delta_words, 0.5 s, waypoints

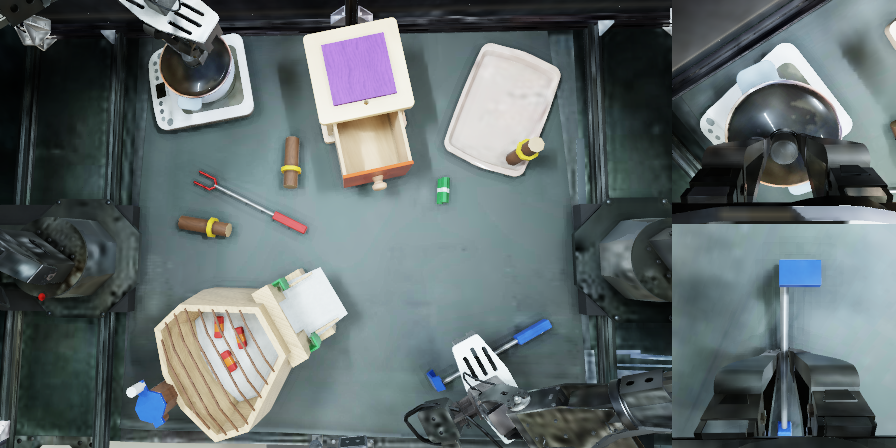R 208 681 -178, -1 100 0, -46 0 89, 5. L -247 584 325, 2 100 0, 87 -1 -50, 24. Camera 702, -3 100 9, 100 3 0

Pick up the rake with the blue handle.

R left 1 up 19 away 3 tipnear 1 close 5 L left 3 down 3 away 1 tipleft 1 close 24
